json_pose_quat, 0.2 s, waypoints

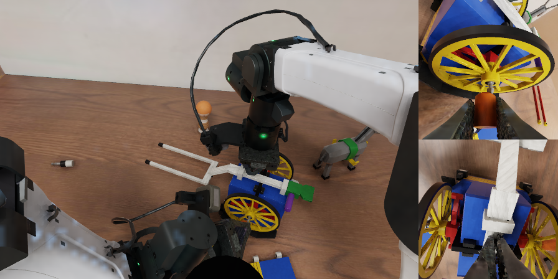R 331 -65 130, 1 0 -100, 100 -4 1, 0. L 224 -47 80, 64 -64 -43, -20 -67 71, 18. Camera -25 2 567, 70 4 -71, 9 -100 3
{"right": {"position": [0.331, -0.065, 0.130], "rotation": [0.003, 0.722, 0.692, 0.005], "gripper": 0.000}, "left": {"position": [0.224, -0.047, 0.080], "rotation": [0.402, 0.843, 0.052, 0.353], "gripper": 0.018}}

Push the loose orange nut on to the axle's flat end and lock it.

{"right": {"position": [0.321, -0.070, 0.117], "rotation": [-0.001, 0.722, 0.692, -0.017]}, "left": {"position": [0.225, -0.050, 0.082], "rotation": [0.407, 0.841, 0.048, 0.353], "gripper": 0.012}}
